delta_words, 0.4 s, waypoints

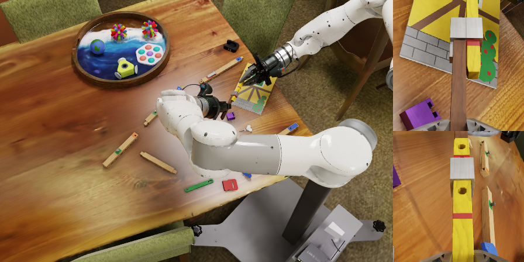R 176 1107 878, -84 31 -44, -46 -85 27, 12. L 106 1099 754, 61 65 45, 79 -53 -31, 9. Camera 1204, 0 86 51, 100 0 0

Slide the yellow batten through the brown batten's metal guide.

R right 0 tipaway 0 close 12 L right 3 up 1 away 7 tipaway 0 close 9
